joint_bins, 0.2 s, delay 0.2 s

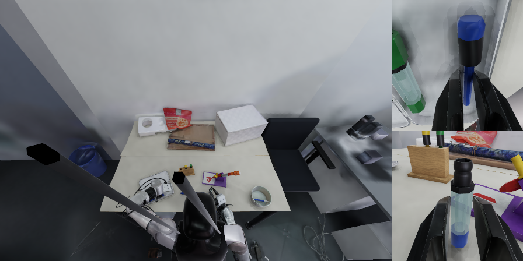R joints 5 -17 14 -1 15 -23 18, 264 -80 52, 86 50 2, 50 -86 0, 17. L joints -77 76 -87 -9 -25 62 -51, 227 272 17, -11 18 -98, -90 -43 2, 7. Camera -77 16 1019, 66 0 -75, 1 -100 0

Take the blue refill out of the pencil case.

128 129 128 131 128 125 129 0 109 139 123 116 133 133 108 0
